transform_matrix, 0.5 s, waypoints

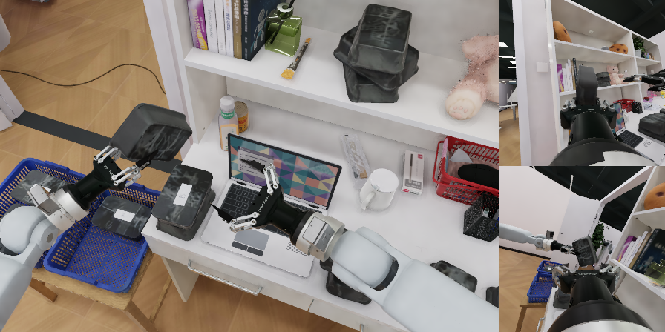R 471 105 350, 36 93 -9, 88 -30 37, 102. L 530 300 328, 82 -55 16, -53 -84 -11, 49. Camera 87 -55 1003, 55 16 -82, 27 -96 0
right matrix: -0.316 0.878 0.359 0.471 0.215 -0.302 0.929 0.105 0.924 0.371 -0.094 0.350; gripper: 0.102
left matrix: -0.197 -0.535 0.822 0.530 -0.007 -0.837 -0.547 0.300 0.980 -0.114 0.161 0.328; gripper: 0.049

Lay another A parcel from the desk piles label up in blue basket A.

right matrix: -0.140 0.930 0.340 0.466 0.382 -0.266 0.885 0.031 0.913 0.254 -0.318 0.307
left matrix: -0.483 -0.380 0.789 0.555 -0.318 -0.764 -0.562 0.380 0.816 -0.522 0.248 0.277; gripper: 0.006
